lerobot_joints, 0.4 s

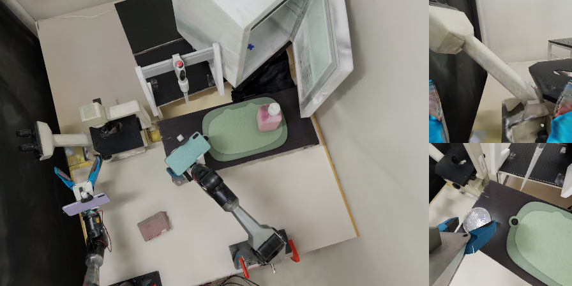R joints 25 93 -90 0 55 139, 414 -77 182, 51 24 -82, 41 -91 -1, 106. L joints 2 90 -34 3 -53 143, 522 294 218, 100 2 1, 2 -99 -12, 142. Camera 172 -140 1534, 20 -6 -98, -30 -96 0
{"right_j1.pos": 25.2, "right_j2.pos": 92.8, "right_j3.pos": -90.3, "right_j4.pos": -0.2, "right_j5.pos": 55.3, "right_j6.pos": 139.0, "right_grip.pos": 74, "left_j1.pos": 2.2, "left_j2.pos": 89.8, "left_j3.pos": -34.2, "left_j4.pos": 2.8, "left_j5.pos": -52.9, "left_j6.pos": 143.1, "left_grip.pos": 100}

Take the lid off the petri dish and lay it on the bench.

{"right_j1.pos": 24.9, "right_j2.pos": 93.8, "right_j3.pos": -90.3, "right_j4.pos": 0.0, "right_j5.pos": 54.0, "right_j6.pos": 138.6, "right_grip.pos": 60, "left_j1.pos": 2.2, "left_j2.pos": 89.8, "left_j3.pos": -34.2, "left_j4.pos": 2.8, "left_j5.pos": -52.9, "left_j6.pos": 143.1, "left_grip.pos": 100}
